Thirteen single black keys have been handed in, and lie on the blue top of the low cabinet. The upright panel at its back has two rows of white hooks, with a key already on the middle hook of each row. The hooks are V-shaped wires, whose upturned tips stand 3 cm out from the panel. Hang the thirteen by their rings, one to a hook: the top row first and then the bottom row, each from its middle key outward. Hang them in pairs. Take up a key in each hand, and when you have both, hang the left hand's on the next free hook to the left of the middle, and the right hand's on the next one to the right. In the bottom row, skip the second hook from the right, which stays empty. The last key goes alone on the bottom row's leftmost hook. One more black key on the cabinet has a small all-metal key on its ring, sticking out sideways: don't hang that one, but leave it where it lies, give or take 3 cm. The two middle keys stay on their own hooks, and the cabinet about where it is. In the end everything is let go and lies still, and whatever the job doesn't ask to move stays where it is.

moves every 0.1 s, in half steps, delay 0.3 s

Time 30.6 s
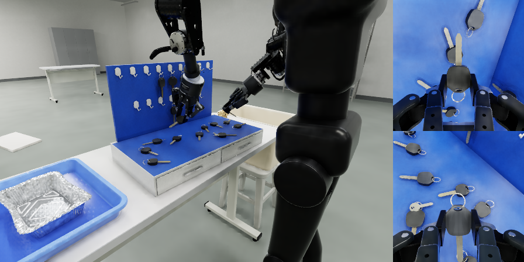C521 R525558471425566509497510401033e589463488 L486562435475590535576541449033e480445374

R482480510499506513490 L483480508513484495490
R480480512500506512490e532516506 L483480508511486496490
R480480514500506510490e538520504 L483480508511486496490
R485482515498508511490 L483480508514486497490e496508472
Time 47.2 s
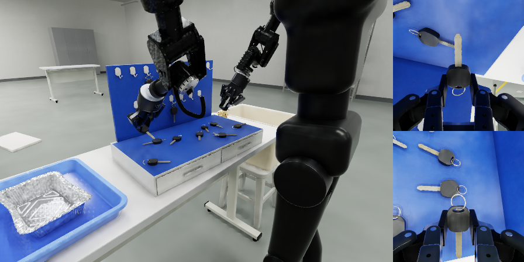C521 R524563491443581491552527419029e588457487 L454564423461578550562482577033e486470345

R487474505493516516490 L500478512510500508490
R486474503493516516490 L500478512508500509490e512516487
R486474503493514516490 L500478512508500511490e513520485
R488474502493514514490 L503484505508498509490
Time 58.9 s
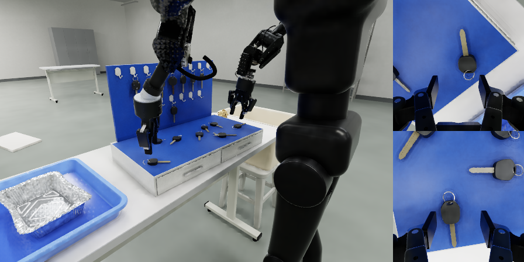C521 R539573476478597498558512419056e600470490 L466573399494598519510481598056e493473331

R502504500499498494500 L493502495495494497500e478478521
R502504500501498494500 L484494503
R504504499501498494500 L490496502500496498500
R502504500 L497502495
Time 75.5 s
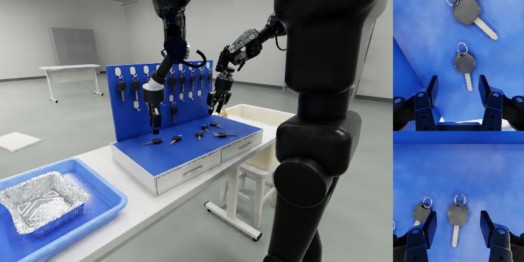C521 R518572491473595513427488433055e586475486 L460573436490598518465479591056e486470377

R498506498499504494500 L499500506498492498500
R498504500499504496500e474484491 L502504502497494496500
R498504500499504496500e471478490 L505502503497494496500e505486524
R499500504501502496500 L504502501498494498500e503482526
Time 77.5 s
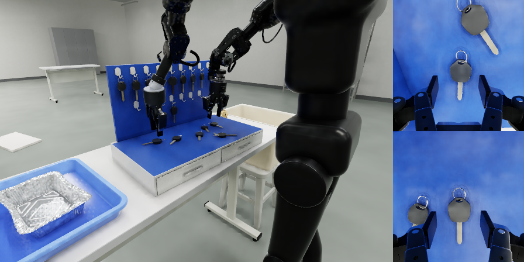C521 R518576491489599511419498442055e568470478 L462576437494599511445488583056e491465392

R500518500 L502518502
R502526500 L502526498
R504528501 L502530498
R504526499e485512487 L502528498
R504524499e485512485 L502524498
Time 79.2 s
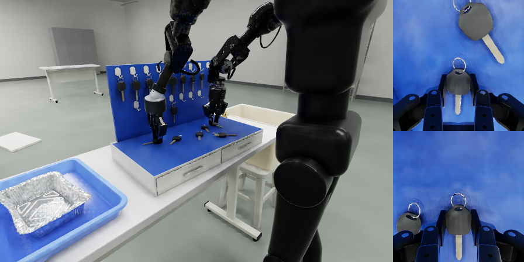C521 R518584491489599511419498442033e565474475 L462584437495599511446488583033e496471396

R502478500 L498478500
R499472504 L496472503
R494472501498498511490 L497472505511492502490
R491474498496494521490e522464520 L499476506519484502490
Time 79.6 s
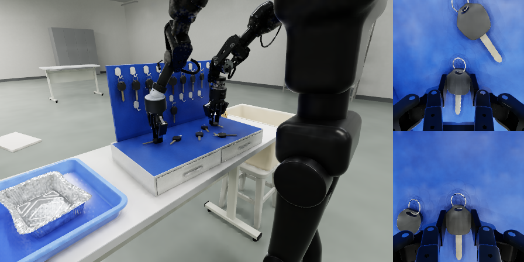C521 R519582490490599511419498442033e566472476 L462582437495599510446489583033e494469394

R492478491497492527490e527468521 L503480504522480499490
R492482489501492526490 L504482507525478501490
R487486486501492526490 L506486509524476499490
R483488487503492524490 L512490508524476497490
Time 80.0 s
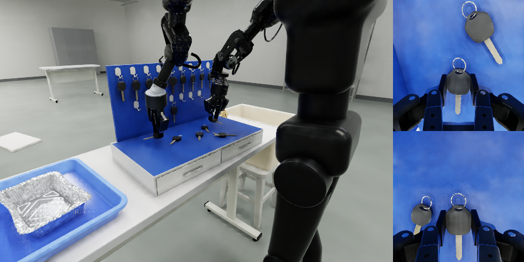C521 R516577489476597509422487439033e570468479 L463577439493597521439479576033e489464389

R485490487506494521490 L510490510524476497490
R483490487506496521490 L512492510522478496490e490502471
R483490487508494519490 L512492510520478496490e493502477
R482492491510494516490 L511488516522478496490
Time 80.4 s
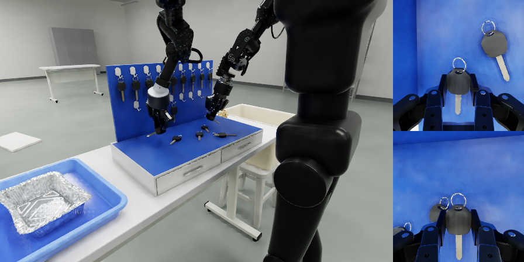C521 R512574486458590510429475434033e573466482 L464573442488592538427467559033e486464382

R480490490510494516490 L513490516521478494490
R480490490510496516490 L511494512519476494490
R480490492510496516490 L511492512519476494490
R480490492511494516490 L513492514521478494490
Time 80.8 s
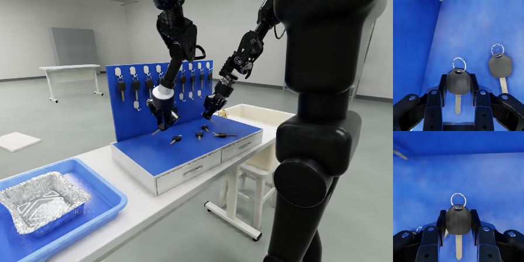C521 R508571485446583514436470429033e574466482 L467571445484585550417461541033e484465376

R478490494513494516490 L511492514521478494490
R478490494513494514490 L509492514521476492490e503514483
R479488498513496514490 L509492514523476491490e503514485
R480488500513496514490 L506488517523478493490
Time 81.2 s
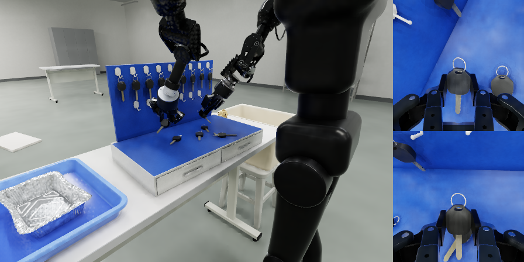C521 R503568483435574519443469424033e573468481 L468568449478578559411460520033e485469372

R482488500515494513490 L505488515523476493490
R480488502517494515490e504524499 L505488513523476493490
R480486504517496515490e506528501 L506492511525476491490
R481486508517498515490 L504490511525476491490
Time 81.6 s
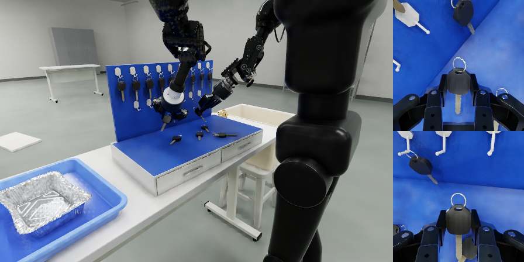C521 R498564482427564523449471419033e571471480 L469566453471568567407463498033e486473368

R479484508519496514490 L502490510525476491490
R482486504519496514490 L503490514525476493490e527544472
R486488511520498516490e539552510 L502490510527476492490e533550471
R491490514519498514490 L509498502527478490490
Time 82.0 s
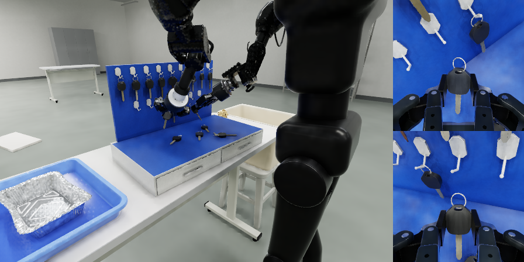C521 R494560482419552528456478413033e573476480 L468563455462557573408470475033e489479364

R495492513519500512490 L504498501527478490490
R492488512521498514490 L501492506529478492490
R494492511521498514490 L498494502525478495490e545546479
R496494511519498512490 L500496500524480495490e550548477
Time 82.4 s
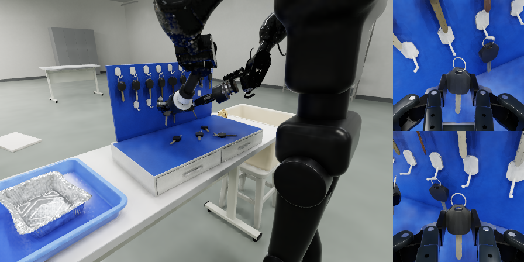C521 R491556482413538531461487409033e577485480 L468560458452543576412482455033e494487360

R500498508509500506490 L509510494513490493490
R501502506 L509512492
R499500504
R499498504
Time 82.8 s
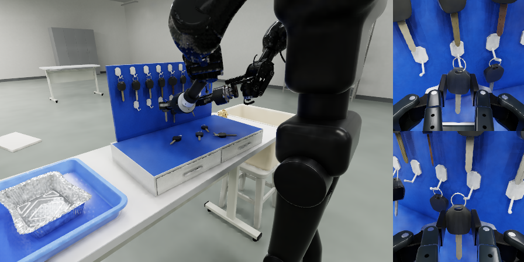C521 R491554483409527533465495407033e581491479 L468559458444533576418492443033e500493357

R499498504
hold
R497500505 L499500504
R493502507 L498502509
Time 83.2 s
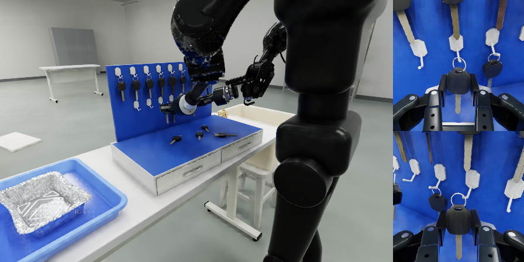C521 R491554483409526533464495407033e581492479 L468559458444533576418493443033e501494357

R491506508 L495504513
R490508510e522526496 L493504516e524520507
R490508510e527530494 L493504518e530524506
R494510520 L502516512
R495512515 L499512513
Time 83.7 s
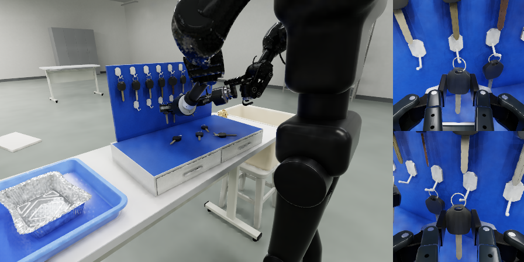C521 R488554484409526532465495406033e581493479 L466558460444532576418492443033e502495358

R494512509 L494510511
R495514505e518528488 L491510508
R495512505e522532487 L493510507e518512509
R502514510 L495508505500500500514e522514506
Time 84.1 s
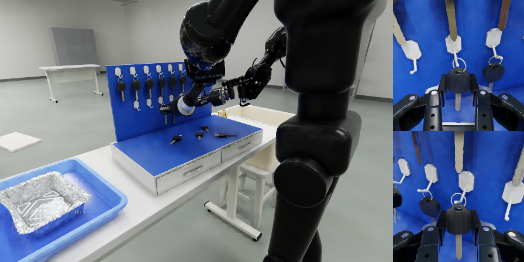C521 R487556487409526533464495407033e584497477 L465561462444533576418493443033e506497359

R502508508 L502512502498498498510
R498504500500500500514 L504508501498500500506
R498502500500500500510e509510494
R500502498500500500507e509510496
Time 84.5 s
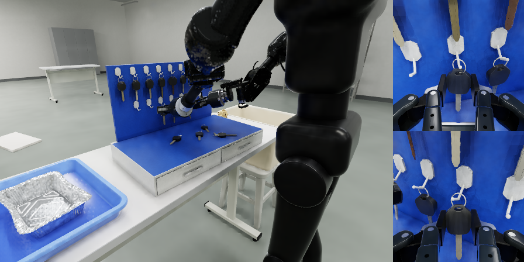C521 R486558488410526534464495407033e587501476 L464563463444533576418493443042e507499360

R504504501
R503502504
hold
R506498499 L503498495
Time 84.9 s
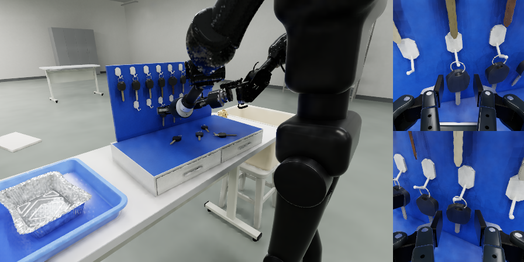C521 R486559488410526534464495407042e587502475 L464563463444533576418492443042e508499361

R511496496 L506496491
R519496492 L511494483
R525494491e537512503 L512494477
R525498491489502494500e544508507 L512496479491504496500e507502472
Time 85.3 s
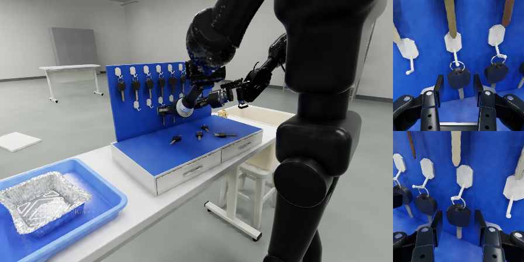C521 R487558488409526534464495407042e589502476 L465562463444533576418492443042e508499360

R525502495477508488500 L512500479484510493500e499498476
R518498490474508485500 L513500483480516492500
R514500491472508483500 L509502482474520493500
R513500491472510483516 L501496485474522495515
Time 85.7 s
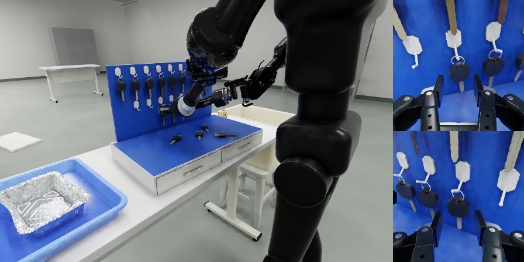C521 R492558486412533533462490408042e594501478 L468561459448538576416491447042e507498356

R513504491472510483516 L501496485476522495515
R510506490474512483510 L503500483477520497510
R511506492476512482500 L503500483477520497500
R510508490476514482500 L507502484477520497500
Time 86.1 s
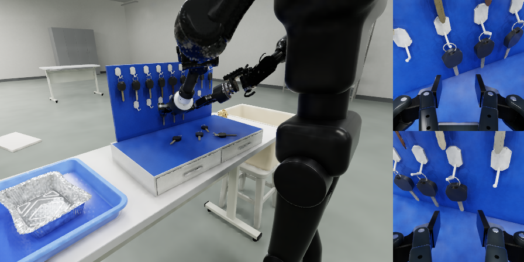C521 R495561485420551531453477415056e596498481 L470563456462556574408488462055e501494355

R513510491476516484500 L503504483477520497500
R512510487478514484500 L505508483477520497500
R511510485478514482500 L501506484479518498500
R510510488478516482500e474482503 L503506485479518498500e466454532
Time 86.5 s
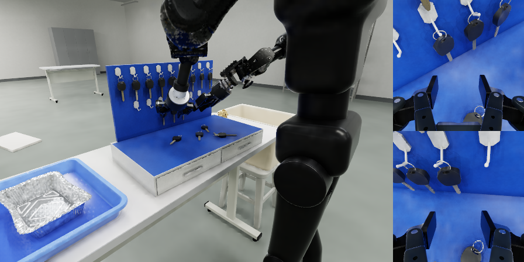C521 R499565485431567529440470426057e595496481 L473565452475569568403487479056e495488358

R508510490480518484500e468478504 L503508485479518498500e465450536
R504504497492510491500 L487494499490512502500
R503504495492508491500 L491496498490510500500
R509510492487512486500 L503508487485512497500
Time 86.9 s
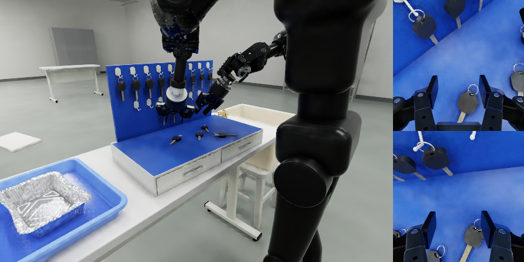C521 R502569482445580524427468439057e592494482 L476568448487580558401488494056e490482362

R503504495490508490500 L503504493487512499500
R502502500492508491500 L504504497490512500500e486464533
R507508496492510489500e467468501 L505506495487512499500e485460538
R504504497494510489500e467468499 L494496501490510500500
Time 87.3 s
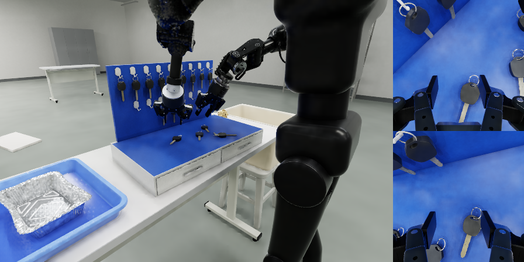C521 R504570481452585522421469447057e587490482 L476569447492585552401488503056e487476368

R500502498496506493500 L497496505494508501500
R500502498494506493500 L504504497492508500500
R503506495492506491500 L505506495489508498500e499474535
R502502498494506493500 L504504497489508498500e499472537
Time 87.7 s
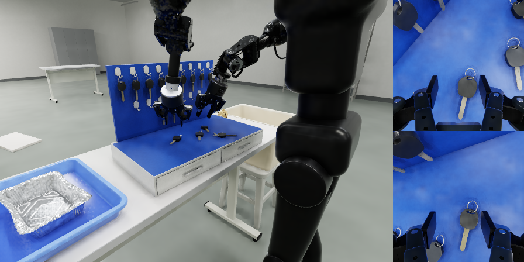C521 R506572481460589520415472455057e582485482 L476570445496589546401490511056e486471374

R504504497494506493500e477478497 L498496509494508501500
R502504498494506493500e476476495 L501500506494508499500
L504502499496504499500
R498500498500502498500 L500500502496504501500
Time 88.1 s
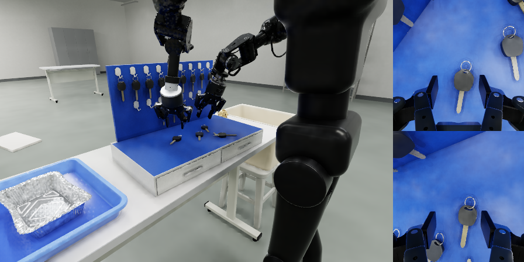C521 R508574480467593516411475461057e579482482 L477572444500592540402492517056e486468379

R501502496497504495500 L502504500494506499500e504478528
R501502496495504495500e478478492 L504504499493506497500e505476534
R497500496495504497500e474472491 L498496511496506501500
R498500502499502496500 L499498506496504501500
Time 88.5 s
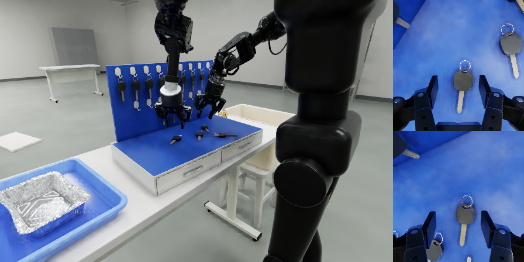C521 R508574481471594516409478465057e576479481 L478574442503594535402495521056e487467382

R498502498497502496500 L504502501496504499500
R499504496497504495500 L502504498496506499500
R499502496497504495500e477482488 L502504500496506499500e509490525
R499502494495504495500e473476487 L502504502494504499500e512490528
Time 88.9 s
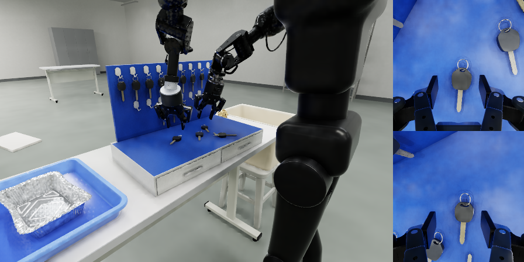C521 R509575480474595514408479468057e572476480 L478574443504595532403496525056e488464387

R498500502497502495500 L502498508496504499500
R498502500497504495500 L503502505495504497500
R499504496497506495500 L500504500493506497500
R497504495495504495500e476486482 L500504502494506499500
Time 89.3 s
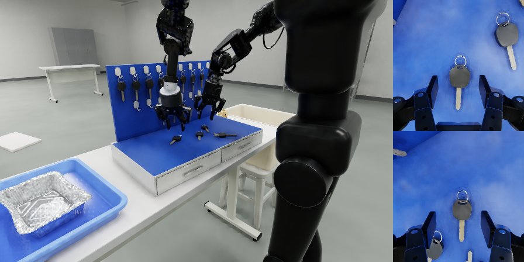C521 R509575480478597512406482472057e569474478 L479575443506596528404498528056e490464391

R499504494e479484486 L503502504
R496498503 L503500504
hold
R497500496
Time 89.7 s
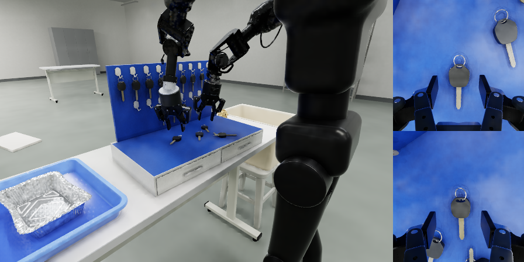C521 R509576480482598510404485476057e566473476 L479575443508597524405500531056e492464394

R497500496
R499500496
hold
hold
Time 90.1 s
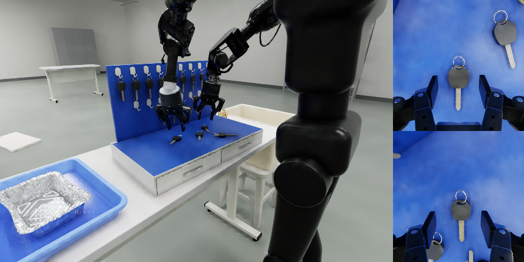C521 R509576480482598510404485476057e565472476 L479575443508597524405500531056e493465395

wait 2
R500510500 L500510500
R500518500 L500518500
R502526500 L504526499
R502518500e492508491 L504518499e509514506
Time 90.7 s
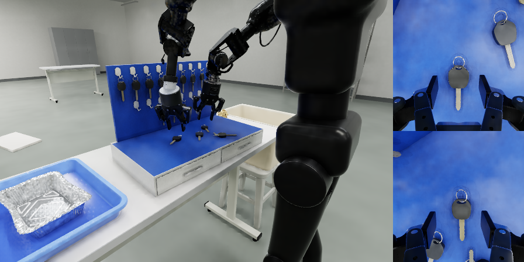C521 R509576480482598510404485476057e565473475 L478576443508597524405500531056e493465395

R504520499e490506490 L505520497
R500512502e497508495 L504514499e507510505
R502514502 L504516497
R502510500e502512500 L502510500e507508503
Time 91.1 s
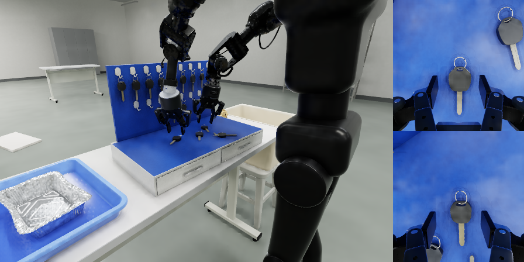C521 R509580479482598510404484476057e564475474 L478579444507597524405500531056e495468396

R502514498 L504514499
R502510498e502510498 L504510499e509510502
R502508500 L504510499
R502508500 L502510500
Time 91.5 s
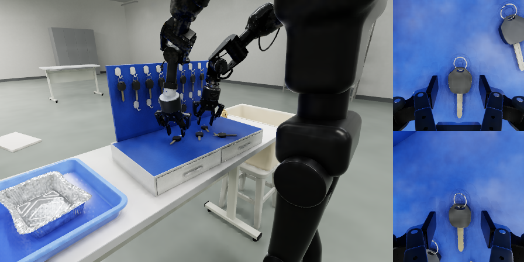C521 R509582480482598510404485476057e564477473 L478582443508597524405500531056e497470397

R502506500e502508500 L502508500e505506503
R502504498 L504504497
L502502500
R502502502500502498460 L502502500500500500462
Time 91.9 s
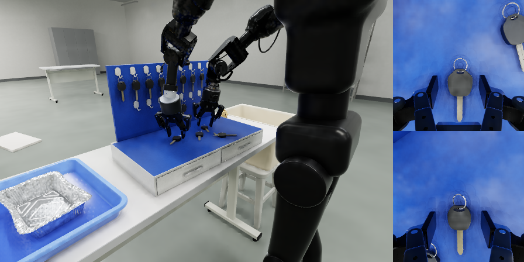C521 R509584479482598510404485475057e564478473 L479583443508597524405500531056e498471398

R503502504500502500460 L500502500500500500462
R502502500500500500471 L502502500500500500474
R502500500500500500488 L502502500500500500487
R502500500500500498488 L502502500500500500487
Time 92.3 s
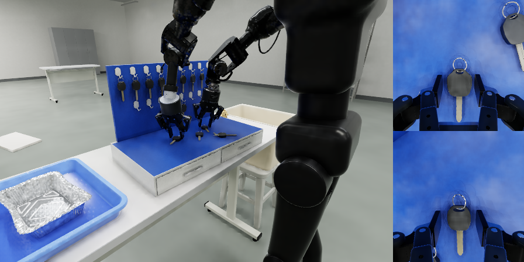C521 R509584480482598510404485476029e564479473 L479583443508597524405500531033e498471398

R502500500500500498488 L502502500500500500487
R500494500 L502494500
R500488500 L502488500
R498478502 L500480500
